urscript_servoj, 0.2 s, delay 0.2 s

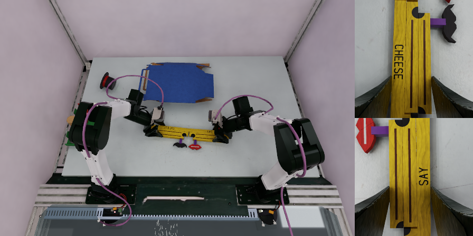R joints 14 93 43 -17 -47 -59, 264 -132 26, 6 77 -63, 99 -10 -2, 55. L joints -14 108 58 -31 58 78, 291 107 26, -12 -84 -53, -99 13 2, 54. Camera -163 11 941, 49 3 -87, 0 -100 -3
servoj([0.2491, 1.6262, 0.7469, -0.3049, -0.8290, -1.0364]) # right
rq_move(87) # right
servoj([-0.2450, 1.8893, 1.0172, -0.5349, 1.0089, 1.3686]) # left
rq_move(87) # left

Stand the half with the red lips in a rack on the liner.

servoj([0.1967, 1.6170, 0.7544, -0.3767, -0.8414, -1.1161]) # right
rq_move(212) # right
servoj([-0.1965, 1.8930, 1.0310, -0.6115, 1.0239, 1.4623]) # left
rq_move(212) # left
